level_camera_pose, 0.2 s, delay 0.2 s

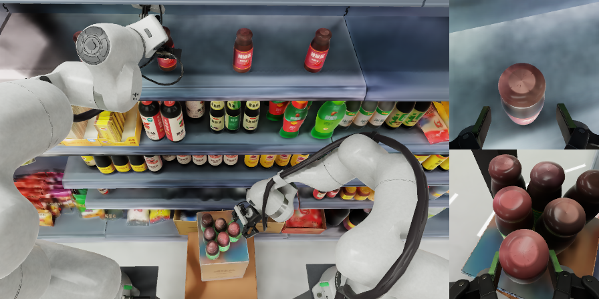R 66 1343 407, -63 70 -34, -48 1 88, 58. L -170 621 715, 20 65 73, 97 -1 -26, 80. Camera 1025, 1 85 52, 100 -2 0
R516836352437570466452501588058 L458655429520565573597499474080

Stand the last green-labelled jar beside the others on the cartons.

R517837352438570466452501588040 L459656433520564574597500474081
